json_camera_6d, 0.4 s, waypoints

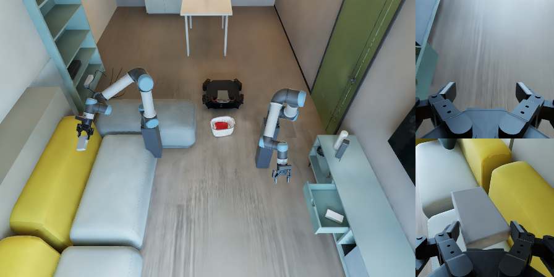R -955 -8 2041, -26 96 8, -93 -27 26, 72. L 567 331 2039, 5 96 27, -100 7 -5, 85. Camera 2311, 0 -67 -74
{"right": {"position": [-0.955, -0.008, 2.041], "rotation": [-0.269, 0.010, -0.963, -0.927, -0.273, 0.256], "gripper": 0.072}, "left": {"position": [0.567, 0.331, 2.039], "rotation": [0.067, 0.262, -0.963, -0.996, 0.068, -0.051], "gripper": 0.085}}

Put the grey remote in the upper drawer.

{"right": {"position": [-0.786, 0.044, 2.006], "rotation": [-0.114, 0.019, -0.993, -0.990, -0.091, 0.112], "gripper": 0.033}, "left": {"position": [0.444, 0.280, 2.021], "rotation": [-0.249, 0.244, -0.937, -0.956, -0.218, 0.198], "gripper": 0.085}}
